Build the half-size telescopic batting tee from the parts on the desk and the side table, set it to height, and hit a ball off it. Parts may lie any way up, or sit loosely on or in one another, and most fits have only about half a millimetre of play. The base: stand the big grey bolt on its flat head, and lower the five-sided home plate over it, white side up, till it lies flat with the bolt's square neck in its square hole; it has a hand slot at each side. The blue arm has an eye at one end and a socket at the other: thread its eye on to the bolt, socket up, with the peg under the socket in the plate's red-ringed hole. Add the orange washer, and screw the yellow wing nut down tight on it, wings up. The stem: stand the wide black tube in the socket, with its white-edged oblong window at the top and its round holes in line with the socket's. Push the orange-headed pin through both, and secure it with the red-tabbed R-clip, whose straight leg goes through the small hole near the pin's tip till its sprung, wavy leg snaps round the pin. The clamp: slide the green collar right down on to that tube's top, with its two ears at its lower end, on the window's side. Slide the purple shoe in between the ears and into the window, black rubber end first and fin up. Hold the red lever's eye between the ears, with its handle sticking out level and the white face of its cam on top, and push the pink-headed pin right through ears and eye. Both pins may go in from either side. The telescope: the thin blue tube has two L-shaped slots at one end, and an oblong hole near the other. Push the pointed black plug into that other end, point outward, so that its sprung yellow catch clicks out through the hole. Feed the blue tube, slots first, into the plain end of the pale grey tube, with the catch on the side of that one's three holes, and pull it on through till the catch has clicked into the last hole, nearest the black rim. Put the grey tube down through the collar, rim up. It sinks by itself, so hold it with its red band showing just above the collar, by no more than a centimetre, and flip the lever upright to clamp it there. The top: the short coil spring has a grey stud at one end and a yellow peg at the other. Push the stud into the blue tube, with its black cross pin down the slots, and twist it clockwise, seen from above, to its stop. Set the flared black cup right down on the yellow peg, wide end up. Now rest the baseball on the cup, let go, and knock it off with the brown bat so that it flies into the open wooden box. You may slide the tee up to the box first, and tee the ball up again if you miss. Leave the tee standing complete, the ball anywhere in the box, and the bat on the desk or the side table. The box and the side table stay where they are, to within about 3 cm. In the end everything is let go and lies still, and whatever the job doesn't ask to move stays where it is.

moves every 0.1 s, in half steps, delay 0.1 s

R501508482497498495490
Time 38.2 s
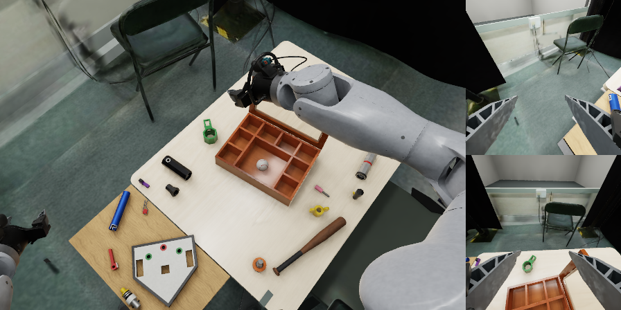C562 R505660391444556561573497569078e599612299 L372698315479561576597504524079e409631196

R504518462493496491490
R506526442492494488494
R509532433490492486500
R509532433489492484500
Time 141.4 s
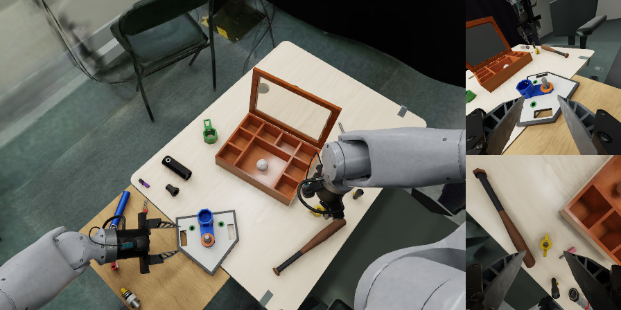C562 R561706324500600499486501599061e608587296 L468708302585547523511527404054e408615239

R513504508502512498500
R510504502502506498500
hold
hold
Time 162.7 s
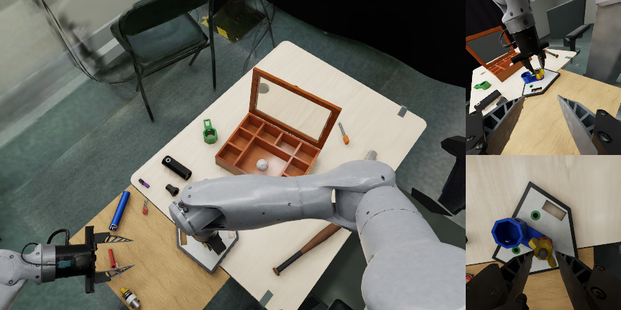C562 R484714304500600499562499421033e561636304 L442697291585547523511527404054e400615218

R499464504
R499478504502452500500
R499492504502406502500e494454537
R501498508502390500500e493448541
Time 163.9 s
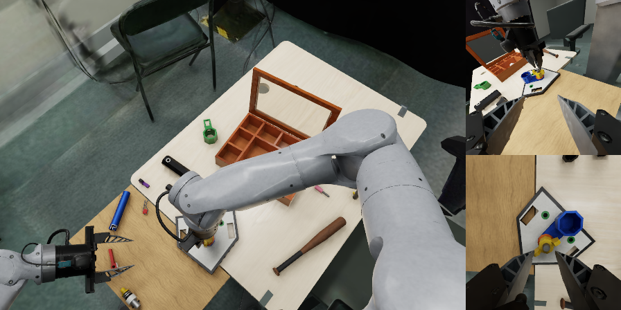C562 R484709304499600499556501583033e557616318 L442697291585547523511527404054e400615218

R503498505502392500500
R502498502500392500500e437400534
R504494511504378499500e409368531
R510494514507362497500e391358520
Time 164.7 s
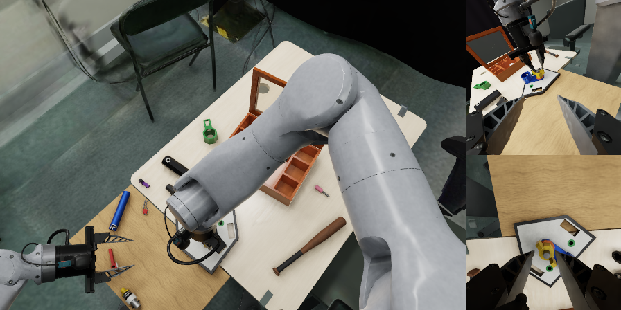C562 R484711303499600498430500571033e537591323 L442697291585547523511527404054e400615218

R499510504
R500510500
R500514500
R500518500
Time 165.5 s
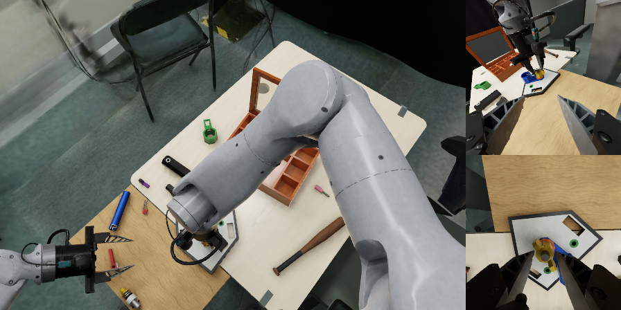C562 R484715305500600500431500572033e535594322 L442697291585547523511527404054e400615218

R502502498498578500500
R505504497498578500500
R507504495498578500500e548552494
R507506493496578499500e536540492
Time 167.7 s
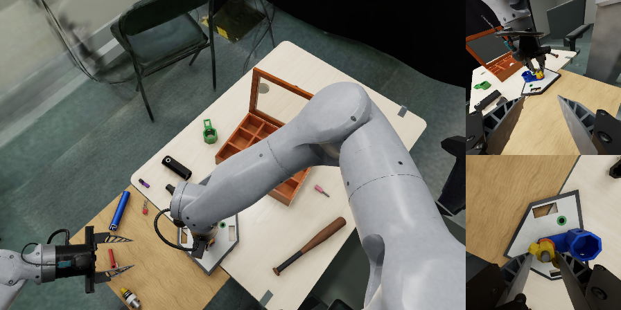C562 R484716304500600499521501598034e546605322 L442697291585547523511527404054e400615218

R500498502500480500500
R500498502500476500500e477468504
R502470502500484500500e482448509
R499440506502494500500
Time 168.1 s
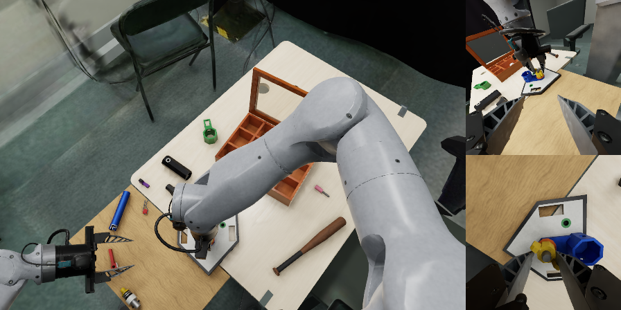C562 R485715304500600498507502600033e544602322 L442697291585547523511527404054e400615218

R488436524505506507533
R482446544506512511533
R477474561506518515521e518468503
R474496569507522519500e514482502
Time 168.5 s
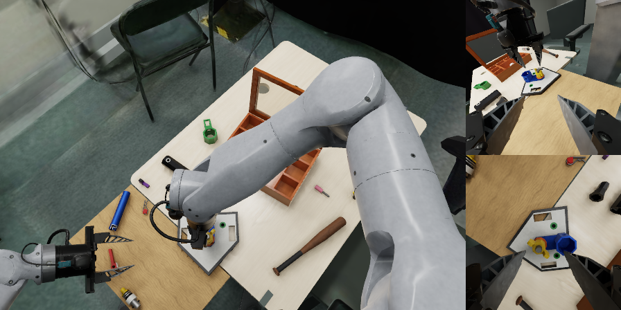C562 R482705309495600501512500599064e547594324 L442697291585547523511527404054e400615218

R484504560506518513500
R484506558506518513500
R479508565507520517500
R485508554504518513500
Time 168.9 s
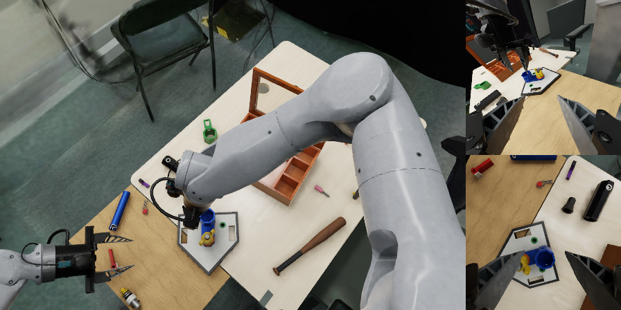C562 R476705322483598507525497597066e549593324 L442697291585547523511527404054e400615218

R485510552504518513500
R475510561505522517500
R483510552504518513500
R483510552504518513500
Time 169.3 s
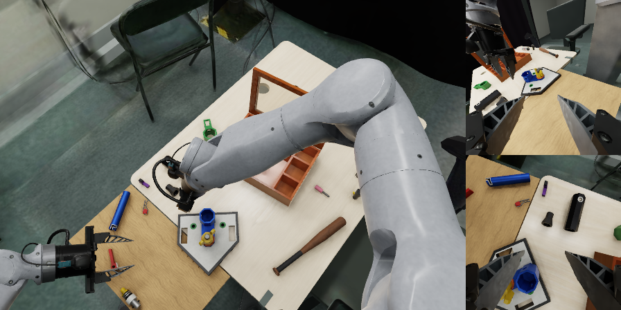C562 R472706334474596514538496592066e550596324 L442697291585547523511527404054e400615218

R478510559505520517500
R483510552504518515500
R489510543504514511500
R487508538504514511500
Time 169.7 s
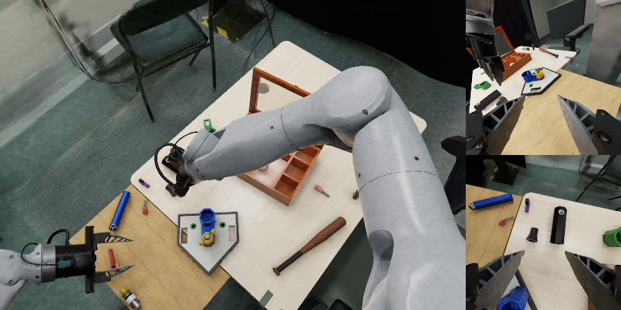C562 R468707345466592521549498587066e551599323 L442697291585547523511527404054e400615218

R488508533503512509500e505524495
R492506525501508506500e503522496
R495508519501508506500
R500506512499506504500
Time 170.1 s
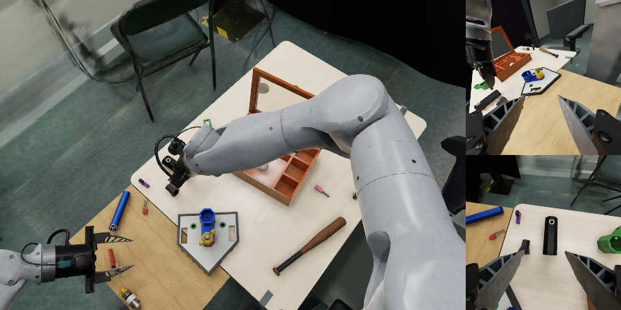C562 R465707351462589526556499583066e551603323 L442697291585547523511527404054e400615218

R501506508
R496504510500504502500
R496504511502504502500
R496504510501504504500
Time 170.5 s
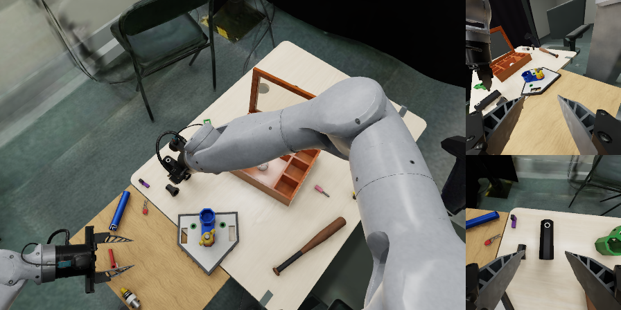C562 R464708354462588528558500581066e550604322 L442697291585547523511527404054e400615218

R496504511501506504500
R497504508
R500504502
hold
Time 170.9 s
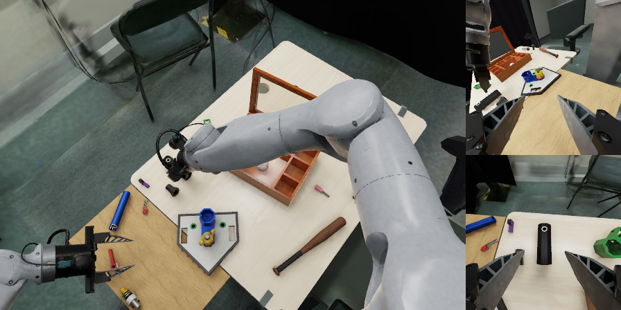C562 R463708356460587530560500580066e550605322 L442697291585547523511527404054e400615218

hold
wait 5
R495516503500500500486
R490530509500500500486
R485542508500498500492
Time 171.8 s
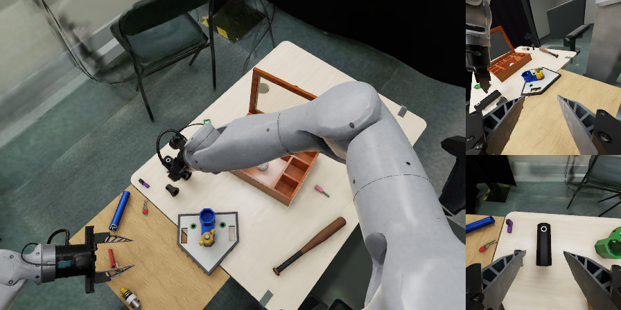C562 R463710357460587530561501579057e549606322 L442697291585547523511527404054e400615218

R485542506
R489538502
R492526501
R494520501
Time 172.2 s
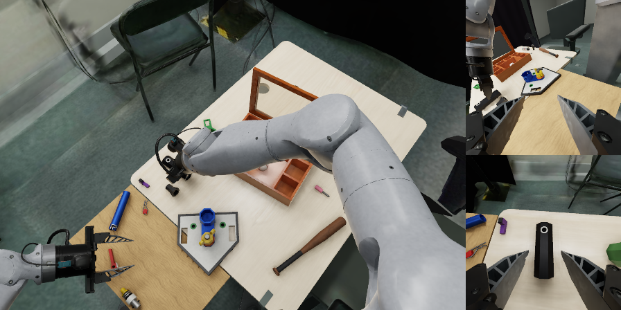C562 R461717358460587529560501580053e543611320 L442697291585547523511527404054e400615218

R491518503
R493516503
R493516503
R495512503
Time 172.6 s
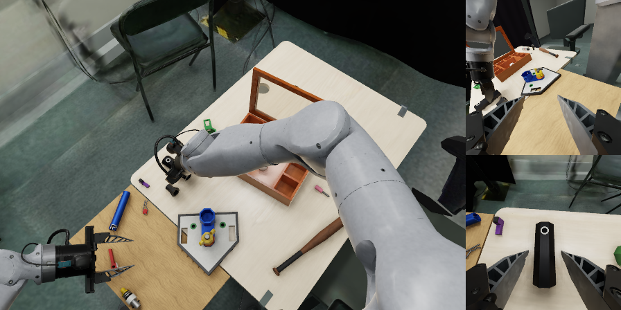C562 R459720359460587529560501580053e541613319 L442697291585547523511527404054e400615218

R494512501
R494512501
R496512501
R498506500
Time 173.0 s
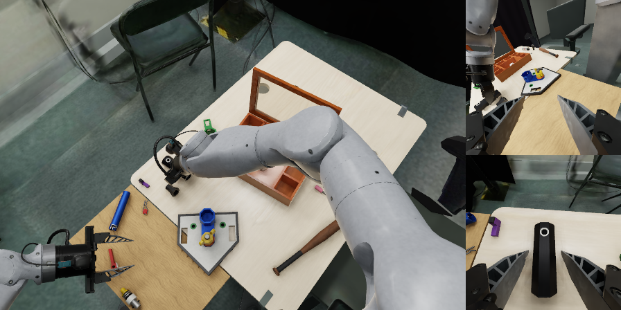C562 R458723360460587529560501580053e538615318 L442697291585547523511527404054e400615218

hold
hold
hold
R498500498498500498460
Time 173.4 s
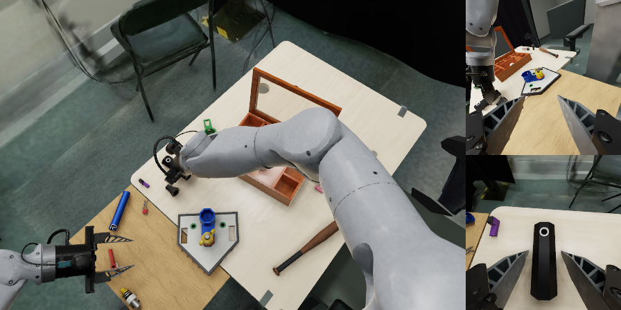C562 R458723360460587529560501580053e538615317 L442697291585547523511527404054e400615218

R498500500498500498460
R500500502500500500460
R500500502500500500468
R500498500500500500468
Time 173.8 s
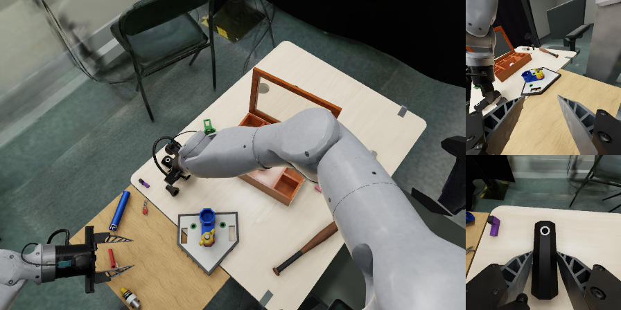C562 R458723360461587529560501580033e537615317 L442697291585547523511527404054e400615218

R500498500500500500468
hold
hold
hold
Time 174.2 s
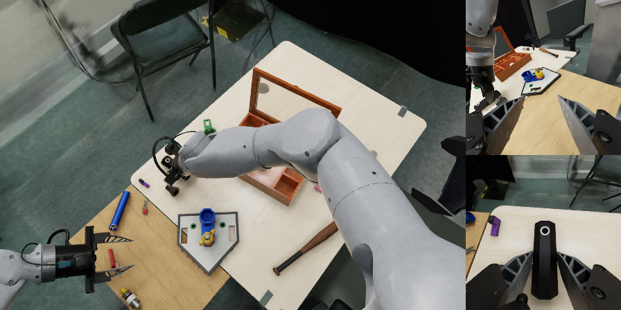C562 R458723360461587529560501580033e538615317 L442697291585547523511527404054e400615218

hold
R502490502
R500482502
R499462504
R497448504
R497448506
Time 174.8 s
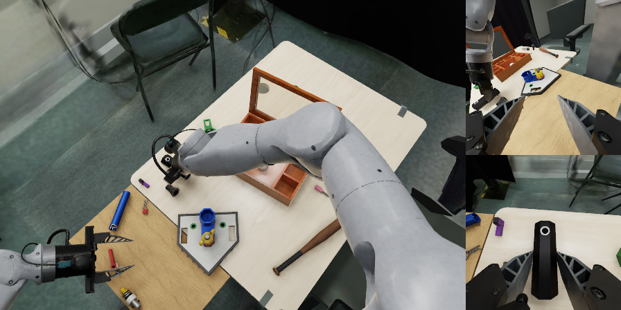C562 R458719359461588528560501580033e539613319 L442697291585547523511527404054e400615218

R499454506
R499474504
R499488504
hold
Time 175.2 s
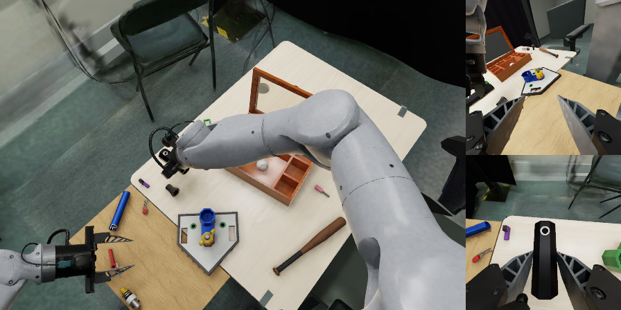C562 R458712360461587529560501580033e542608321 L442697291585547523511527404054e400615218

hold
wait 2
R503494494496504501490 L510504510505500505500
R510490488489510504490 L521508518511498508500
R518484477483518505490 L539510531518498513500
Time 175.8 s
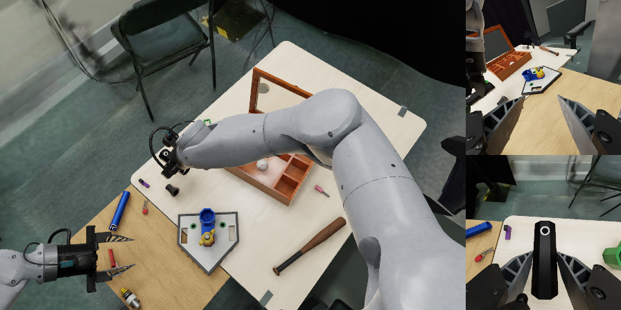C562 R459712359461588527562503579033e544608321 L443698292584549525511530405054e400616218

R527480470479522506490 L549516537523498520500
R526478464476524508490 L558516542527498521500
R530478467474526508490 L560516543527498521500
R520486479485516506490 L541510523516500511500
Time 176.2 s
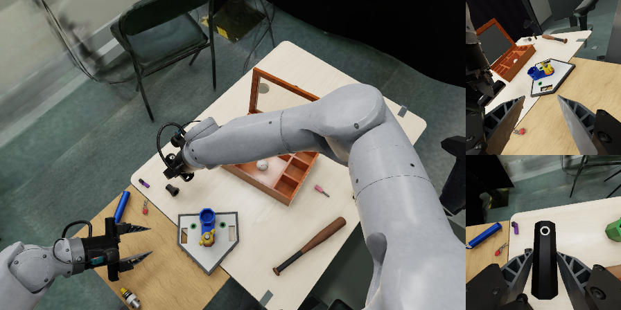C562 R463708352460590519573518566033e552606322 L451702301574556536507547412054e401616217

R522490479485516506490 L544508526516500511500
R523486470477522506490 L546518538523498520500
R520492479483516505490 L548508526516500511500
R520492479485516506490 L549508525516500511500e513524504
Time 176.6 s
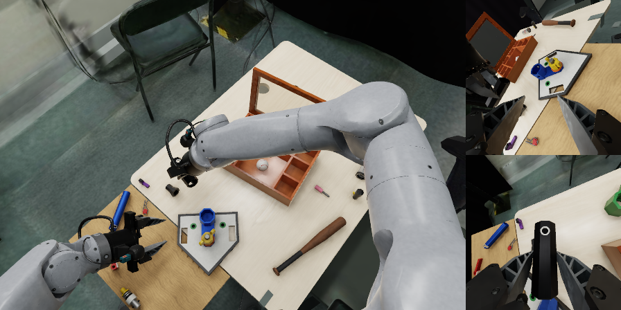C562 R467705347459590513580529553033e559605321 L459705307567559545502559419054e402619217

R524490466479522506490 L546518538523498520500
R520494477485516504490 L548508526514500511500
R522494477483518505490 L547510524514500511500
R526490466476524508490 L547516536523498518500
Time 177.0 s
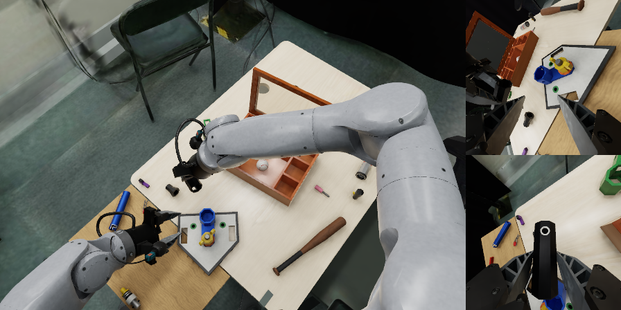C562 R471703342457590507584538538033e565605320 L466707314559560553496569427054e405623220

R533490463474526508490 L556514528520500514500
R533490463472528507490 L543512520512500510500
R528490466472528507490e548510480 L521508510507500505500
R527492470474528508490e546512479 L512502502
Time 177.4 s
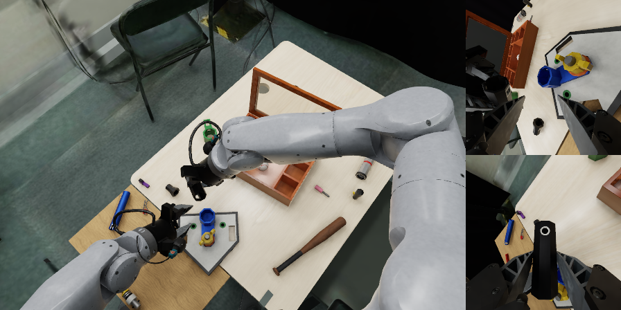C562 R476700334452588498587548514033e573605318 L473710320553559561489576436054e408627223

R525494470472528507490
R523494471472526507490
R518494477474528508490
R518494479474528508490
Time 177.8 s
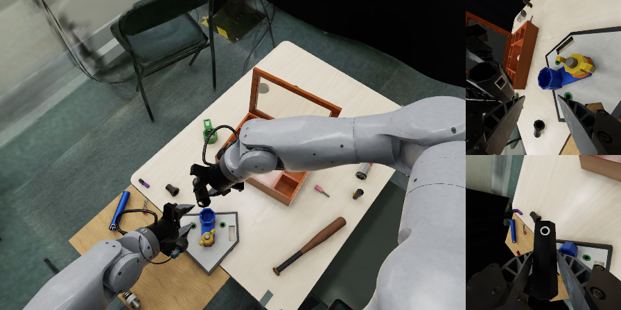C562 R480698329446584492584553487033e581606315 L474710320553559562489577437054e408628223

R518496479472526507490
R516496480473526505490e533520475
R513496482475528506490e533524473
R512500478472528507490
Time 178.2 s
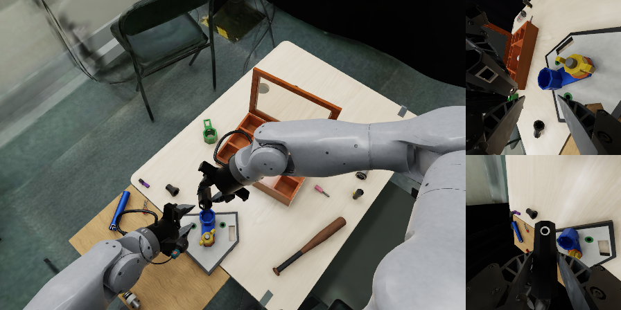C562 R482695325439578487576552461033e587609310 L474710320553558562489577437054e408628223

R513502482470528507490
R511504482470530507490
R510510475468530509490
R504508474468528509490
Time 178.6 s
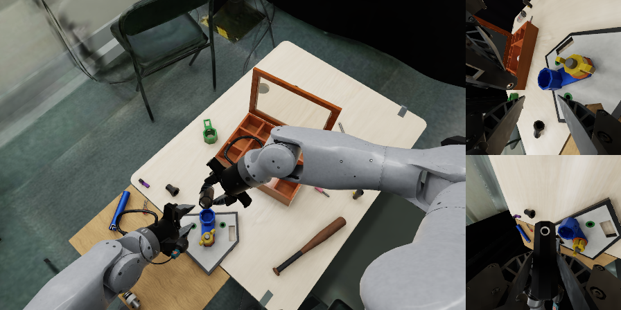C562 R483693324432572486563547439033e593621299 L474710320553558562489577437054e408628223

R501508480468528509490
R497506483468528509490e488578417
R496506485468530509490
R492504486470530511490
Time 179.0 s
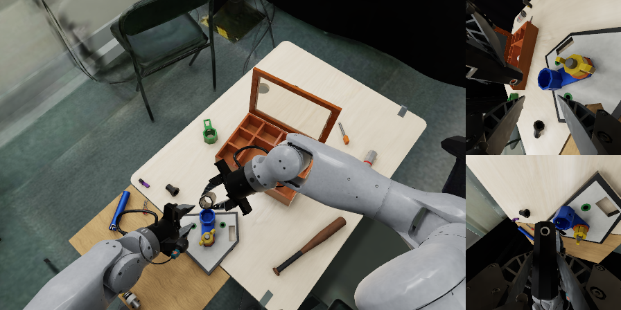C562 R484693322426565486547536419033e593635284 L474710320553558562489577437054e408628223

R494504489470528509490
R493504491470528509490e466554425
R493504491470528509490e464548427
R493506491470530511490
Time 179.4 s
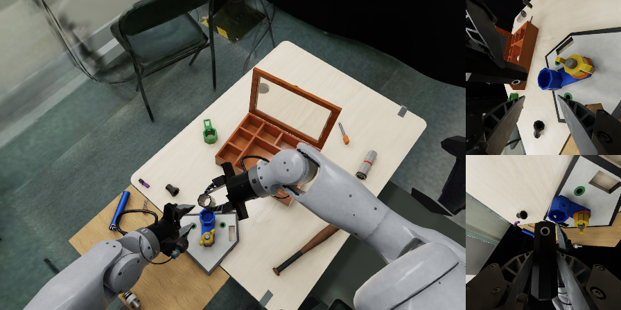C562 R483693321420559489528521406033e588645271 L474710320553558562489577437054e408628223

R493510491472528509490
R495514491472526507490
R495516491479520506490e458528446
R497520493485514506490e459522454
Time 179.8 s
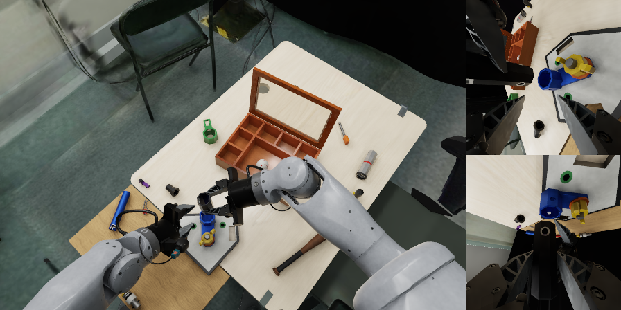C562 R482695320415552494510504401033e583651261 L474710320553558562489577437054e408628223

R497516495489510504490
R499516496496504501490
R500518498e469512479
R500520498e460516475
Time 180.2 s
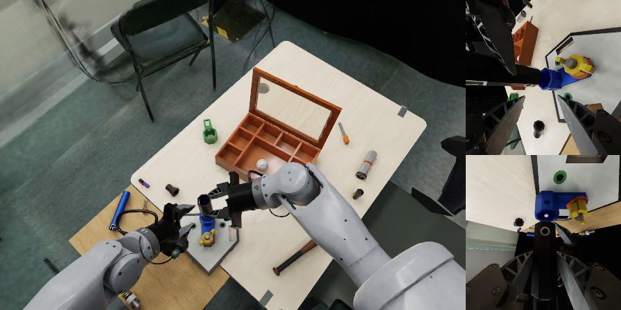C562 R482698320414551495505499400033e578654256 L474710320553558562489577437054e408628223

R494512497
R496506499
R498504500e478506488
Re478506488
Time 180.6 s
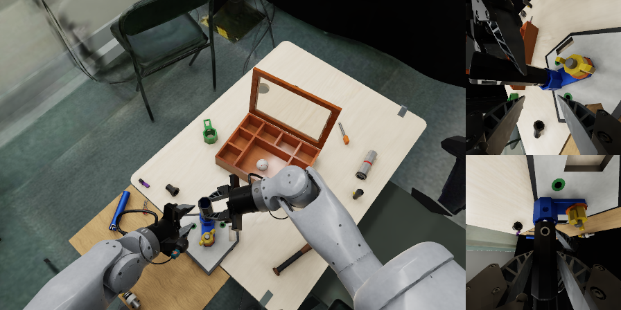C562 R482701319414551495505499400033e573656253 L474710320553558562489577437054e408628223

R494498501
hold
hold
hold
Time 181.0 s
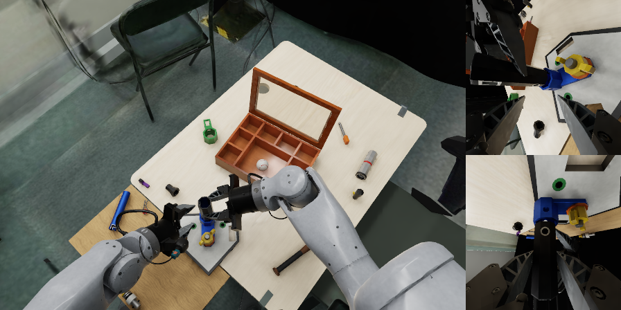C562 R482700319414550496504499400033e570656251 L474710320553558562489577437054e408628223

R498500498
R498500498500502502490
R498502498e471506481
R498504498e467508480
R494498497
hold
